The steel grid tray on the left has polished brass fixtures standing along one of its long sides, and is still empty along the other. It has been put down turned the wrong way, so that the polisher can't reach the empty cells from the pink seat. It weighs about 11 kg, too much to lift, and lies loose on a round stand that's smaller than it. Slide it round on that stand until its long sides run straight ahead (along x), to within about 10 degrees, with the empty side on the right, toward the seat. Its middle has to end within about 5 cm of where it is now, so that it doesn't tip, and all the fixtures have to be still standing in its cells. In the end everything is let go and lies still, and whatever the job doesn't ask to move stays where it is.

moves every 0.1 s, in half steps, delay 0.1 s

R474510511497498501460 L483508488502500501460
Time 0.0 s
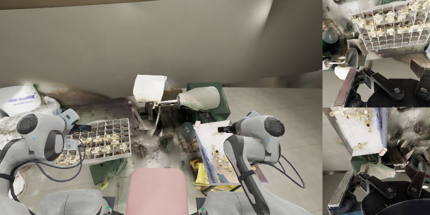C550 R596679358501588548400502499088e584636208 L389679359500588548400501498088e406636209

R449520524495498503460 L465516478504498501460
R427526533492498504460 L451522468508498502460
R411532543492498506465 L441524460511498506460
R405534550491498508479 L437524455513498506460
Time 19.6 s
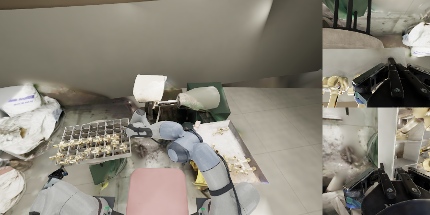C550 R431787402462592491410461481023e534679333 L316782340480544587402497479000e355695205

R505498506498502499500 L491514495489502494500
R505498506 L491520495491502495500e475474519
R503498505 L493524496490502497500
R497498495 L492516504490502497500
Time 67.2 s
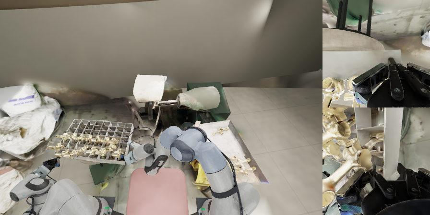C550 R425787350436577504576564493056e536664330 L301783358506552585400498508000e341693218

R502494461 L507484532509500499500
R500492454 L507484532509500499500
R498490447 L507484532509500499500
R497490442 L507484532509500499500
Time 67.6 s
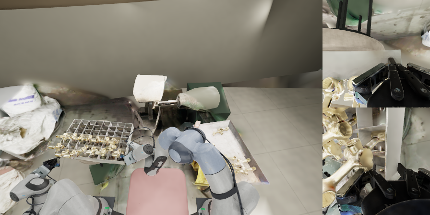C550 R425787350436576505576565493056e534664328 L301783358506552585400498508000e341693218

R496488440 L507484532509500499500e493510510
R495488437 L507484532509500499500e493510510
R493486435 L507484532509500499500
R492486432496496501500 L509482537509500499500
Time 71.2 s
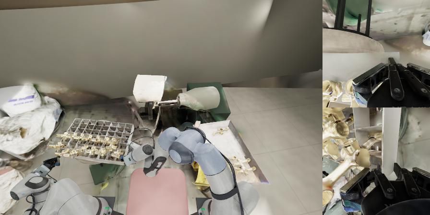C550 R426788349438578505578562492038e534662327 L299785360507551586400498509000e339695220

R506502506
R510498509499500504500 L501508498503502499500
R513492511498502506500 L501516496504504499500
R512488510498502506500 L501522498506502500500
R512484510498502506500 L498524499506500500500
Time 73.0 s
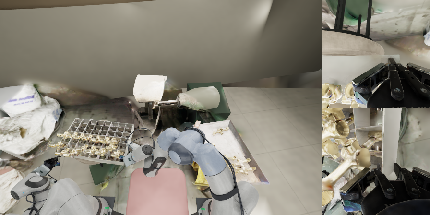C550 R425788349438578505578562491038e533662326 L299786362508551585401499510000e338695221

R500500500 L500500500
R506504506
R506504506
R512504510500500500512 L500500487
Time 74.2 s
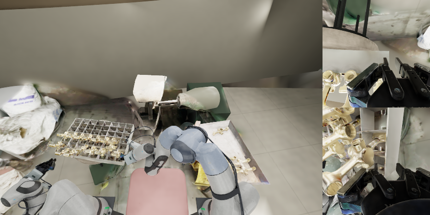C550 R427782350436577505576564492050e537659328 L293779352505552585400503503030e343688216

R598424510483522486485 L509404459467482483500
R585454504486518485486 L513436464474486490500
R576470505482520484500 L513440473474484490500
R570478505478524483500 L509436478476480488500
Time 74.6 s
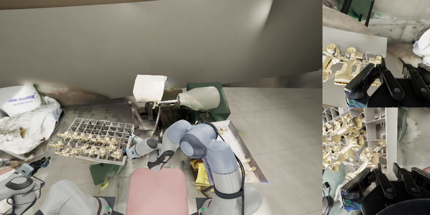C550 R433771354437577506576563482035e547650329 L292765349503561579401511496036e345667218

R563486499482518484500 L507452483482482492500
R561484507482522484500 L506444494482480492500
R559486512478526483500 L504438501480478491500
R555492505482520484500 L503452499483480493500
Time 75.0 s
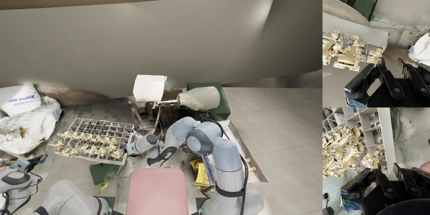C550 R435767358441581505575557467035e554648332 L292754350501567575402517486036e348652224

R553488512480524483500 L503448509479480493500
R549488518478528483500 L503448518477476493500
R545492510482522484500 L502462513480480496500
R541490515482524484500 L502460526478478495500
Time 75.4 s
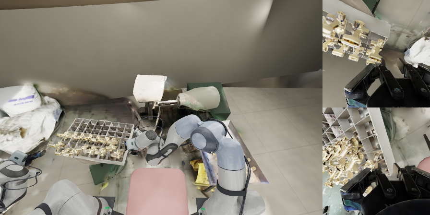C550 R437765361444583505573552455035e558648333 L292746354499570571405521478036e351643231

R542492520481528481500 L500460534477476495500
R543496511484522484500 L497470522482480498500
R541494515483524482500 L494468534479478500500
R541494517481528481500 L491464543480474498500
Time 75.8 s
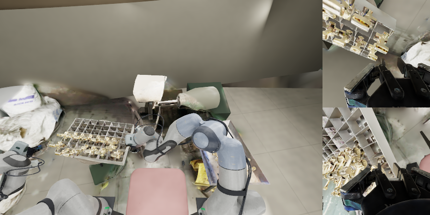C550 R437763366448585505569545443035e559647333 L294740361497576565408523469036e354632241

R541496511484522484500 L487470534484478499500
R539494516484524484500 L487468546483476501500
R538494518480528483500 L488468553481472500500
R539498510484522484500 L485474539485476502500
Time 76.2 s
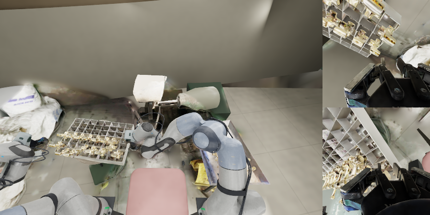C550 R438762371452588505563538432035e559647333 L296735369494580560412524459036e358625254

R534496513483524482500 L483476547483476501500
R531498516483528482500 L481476553483472501500
R529500507484522484500 L480482538485478502500
R526502512484524484500 L482478551485476502500
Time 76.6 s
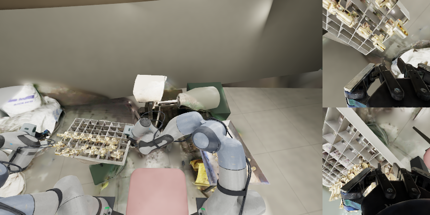C550 R438760377457590504554529421035e558647333 L298733380490584553418523447036e364619269

R526506519483528482500 L484476558485472502500
R527508513486522485500 L480478544489478503500
R522508517486526485500 L484476556488478505500
R519510519484528484500 L485478560486476504500
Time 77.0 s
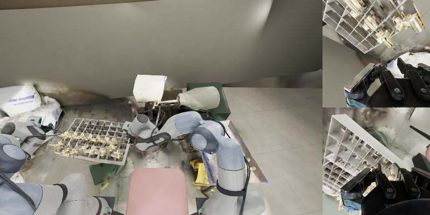C550 R438759381461592504546524414035e556647332 L300732388487587547424522439036e367618280

R520512510486522485500 L480484544490478505500
R514514515484526484500 L483486555490478505500
R510516520481530486500 L484490564490476505500
R512518514485524489500 L479490548491480503500
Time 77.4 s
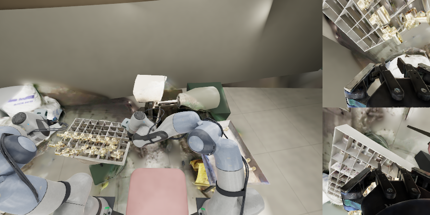C550 R438759386468594505533516407035e552648331 L302733397482590539433517428036e370619290

R507522519485524489500 L482494564492478504500
R504526520483528488500 L483504574492476504500
R507526513485524489500 L477506560494480505500e462532534
R501526517483526488500 L479516573495480503500e453542542
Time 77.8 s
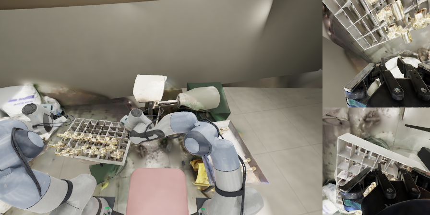C550 R437759390471596505523512403035e549651331 L304733404478592533440514421036e370620295

R496528518483530488500 L477522579495476503500
R500524513485524489500 L471516564497480503500
R494528513485526489500 L479522573496478505500
R492534512485530489500 L482528578494476506500e455558557
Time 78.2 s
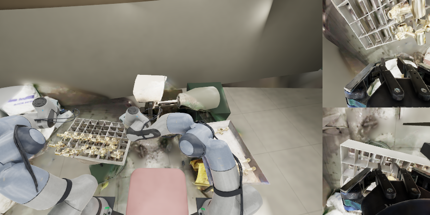C550 R435761394476597504510507401035e544655331 L306736413476593527449511415036e366625301

R496530507487522489500 L478520562496480507500e456552541
R490536505487526489500 L480528569496478507500
R487540502485530489500 L479538573496474507500
R492532500486524491500 L475528559498480508500
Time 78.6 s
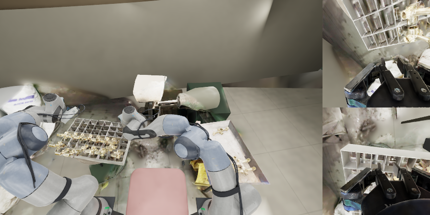C550 R433764396481598504496503400035e539661330 L309742421473594520458507409036e363631308

R497524497489514494500 L480540563497478510500e465568552
R504516495490506497500 L481550561496476511500e464578556
R513510493492502498500 L476536549497480510500
R517508493492502498500 L478544550500480508500
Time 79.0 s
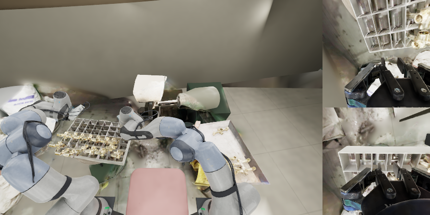C550 R430767397483598503489501401035e535666330 L311749427469594513468502405036e360638315

R516506490493502496500 L478544543500480508500
R515506492493500496500 L478542537499480510500e479566540
R509502492 L475528532499486510500e478554529
R504500495 L475524528499488510500
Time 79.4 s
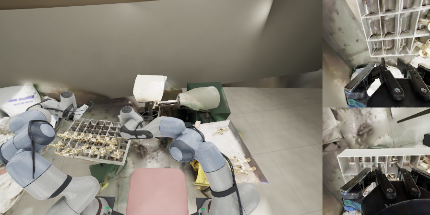C550 R432768396484599500487498401035e535667330 L312757430467594507477500403036e357645320

L474518523501488509500
L473516519501488509500
L476514517501490509500e486534512
L476510517501492509500e486534512
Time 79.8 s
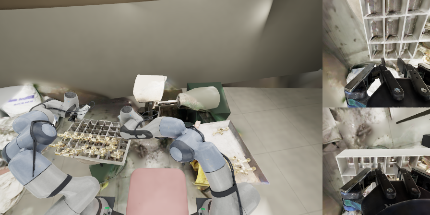C550 R432768396485599500488498401035e535667330 L313763431465594504483498401036e356650323

L478510518501492509500
L478510518502492507500
L476510516502492507500
L474504515501494509500
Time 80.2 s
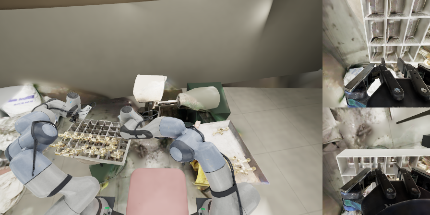C550 R432768396485599500488498401035e535667330 L313765432465593502487497401036e355653324

L476498517501496509500
L476494517501498509500e491520503
L476490517502498507500e491516503
L476490516502498507500
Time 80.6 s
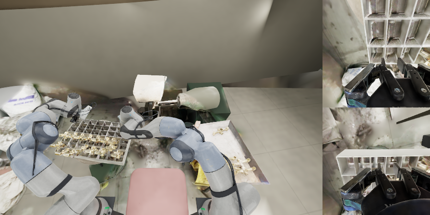C550 R432768396485599500488498401035e535667330 L313767432464593501488496401036e355654325

L474490515505500506500
L478494510
L486498506
L495500503
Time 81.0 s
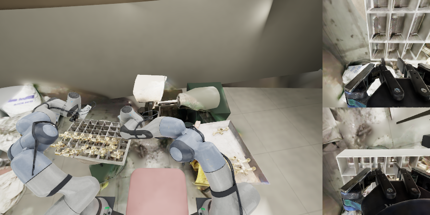C550 R432768396485599500488498401035e535667330 L310765433461592502488497401036e354655325

hold
L504500501
L504498501
hold
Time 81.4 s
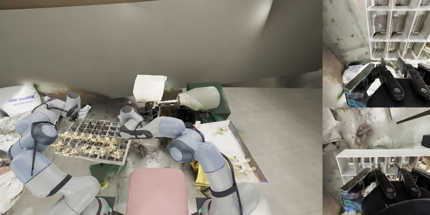C550 R432768396485599500488498401035e535667330 L310766434461592503488498401036e353656325

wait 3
R494524500 L495526503
R485550500 L490554505497500501500
R484548499 L490554505
R481558500 L487558507
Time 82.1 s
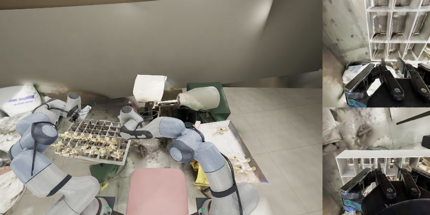C550 R432769395486599500489498401035e534667330 L310768433461592502488497401036e353658325

R477562505 L486556510
R478562510 L484548512e488546513
R477562512503502505500 L484544512e488544511
R477558512503502505500 L488540513
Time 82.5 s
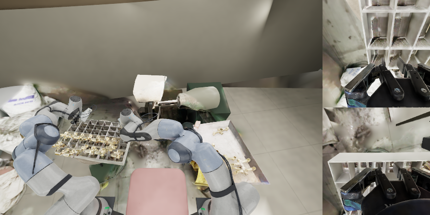C550 R432776394487599498489497401035e533671330 L308776433461592501488496401036e352663327

R477552512504502508500 L491538510
R482548511503500505500 L493526510
R484548512503500505500 L494520511
R486544512 L494518511
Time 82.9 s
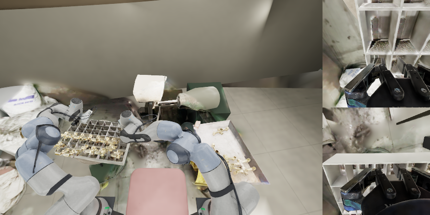C550 R431780394486599498488497401035e531675330 L307782433461592500489496401036e350668328

R486538512 L496514511
R486532506503500503488 L499512516503502499488
R487530502503500503488 L500510519503502499488
R485528500503500503489 L501510523503502499488
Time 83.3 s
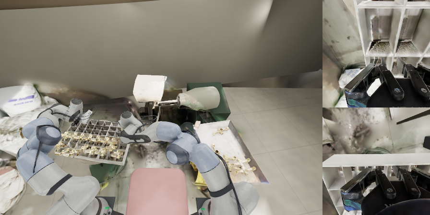C550 R430782394486599498488497401029e531677330 L306783433461592500489496401030e350669328

R486526498 L503508524e500528508
R486524498505502506500 L502508521e498526508
R487522500505502506500 L503508518
R489522501505502506500 L499506510
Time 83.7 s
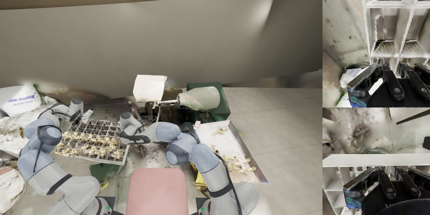C550 R430783393486599498489497401023e531678329 L306784436461592502489497401024e350671329

R491520501 L498504506
R491520501 L499502504
R491518501
R493518502
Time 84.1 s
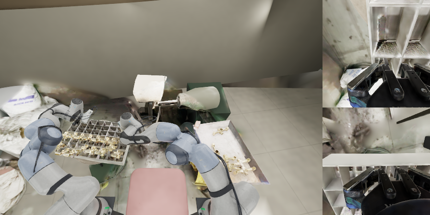C550 R429784393485599499489497401023e531678329 L306784436461592502489498401024e350673329

R496518501
R497514501
R499508502
hold
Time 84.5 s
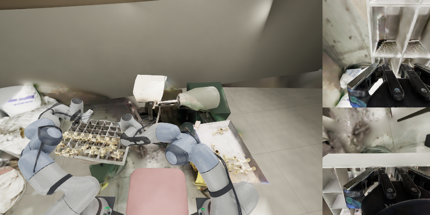C550 R428786393484599499488497401023e530679330 L306784436461592501489497401024e350673329

R501496504 L501502503
R501496504 L501502503
R499496502 L501502503
R499496502
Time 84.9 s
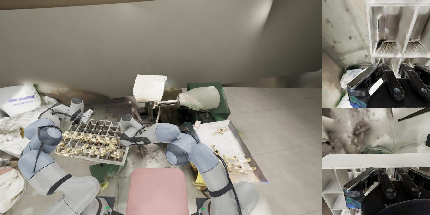C550 R429787393484599500488498401023e530679330 L306784436461592501488497401024e350673329

R500496500
R498496499
R498496499
R498496499
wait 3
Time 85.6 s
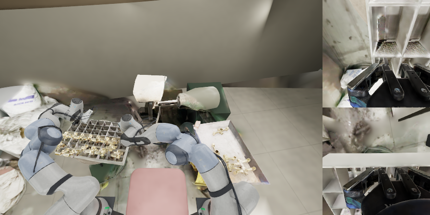C550 R428786393484599500488498401023e530679329 L306784436461592501488497401023e350673330

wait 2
R495496490499500497500 L504496514502500501500
R488494479 L507490525504500499500
R480490471 L509484537506500500500
R476490463 L512478548506500500500
R473488460 L514474555509500499500
R469486452 L516472562511502499500
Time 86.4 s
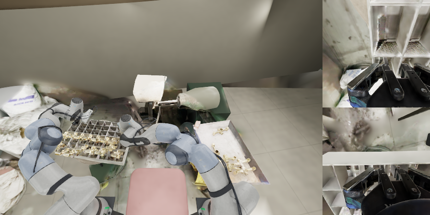C550 R427786392484599501487499401024e530679329 L306784437461592500489496401024e350674330

R468486450 L518470564511502499500
R464484449 L517468566513504500500
R462484446494498498500 L518468571513504500500
R461482444494498498500 L519466573515504500500
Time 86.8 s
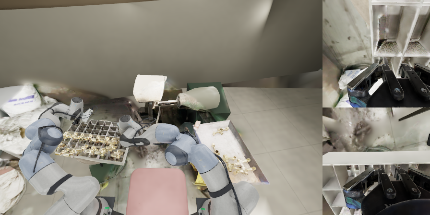C550 R427786392485599502487500401024e530679329 L306784437462592499490495401024e350674330

R458482441494498500500 L518464575515504500500
R457482438494498500500 L520464577515504500500
R455480436493496502500 L519462579517504499500
R454480433493496502500 L520460584517504499500
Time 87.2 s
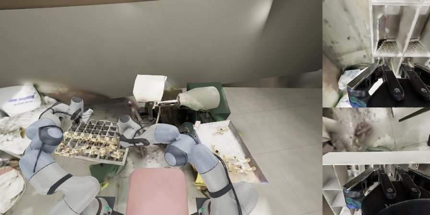C550 R427786392486599503487501401024e529679328 L306784437462592498490494401024e350675330

R450478432493496502500 L521460586517504499500
R449478429493496502500 L522458589517504499500
R448478427493496502500 L522456591519504500500
R446478424493498502500 L521456593521504500500
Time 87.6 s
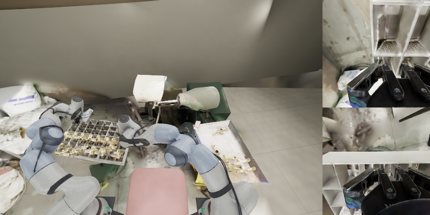C550 R427786392487599503487501401024e529679328 L306784437462592497490493401024e351675331

R500500500500500500500 L500500500500500500500
hold
L498504493
L498504493
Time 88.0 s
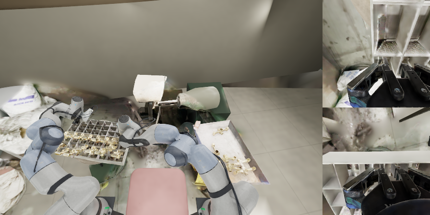C550 R427786392487599503486501401024e529679328 L306784437462592497491493401024e351675331

R505502510495498503484 L498506485506504502483
R513506519492496504484 L497510476512508502484
R511506518492496506485 L497510476512508502484
R500500500500500500500 L500500500500500500500
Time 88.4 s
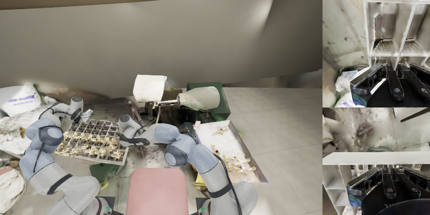C550 R428785395486599503486502401008e529679329 L305784435462592495491491401009e350675330

R500500500500500500500 L500500500
L503494499
L504490499
L506490500
